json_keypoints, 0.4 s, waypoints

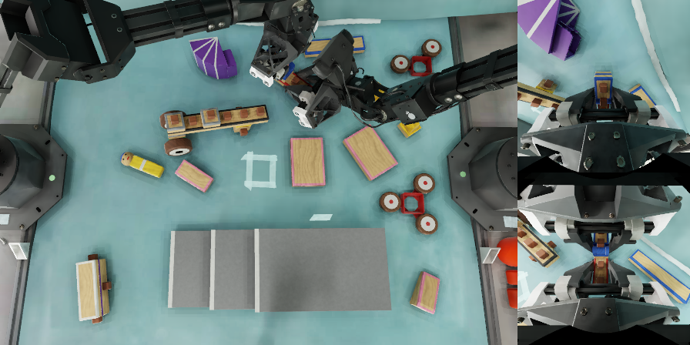R 197 -77 13, 49 65 -58, 80 -60 -1, 31. L 221 -46 30, -2 1 -100, 80 -60 -2, 31. Camera -131 8 668, 21 -1 -98, 0 -100 1
{"right": {"points": [139.1, -155.3, 82.9, 177.3, -61.6, 13.6, 217.7, -92.1, 13.1]}, "left": {"points": [223.1, -47.0, 149.8, 241.5, -61.2, 29.4, 200.9, -30.8, 30.2]}}

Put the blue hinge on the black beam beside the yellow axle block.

{"right": {"points": [137.5, -161.5, 70.4, 186.3, -81.3, -5.0, 202.2, -93.5, -5.0]}, "left": {"points": [224.2, -49.0, 192.2, 232.2, -59.2, 72.5, 216.2, -47.2, 72.1]}}
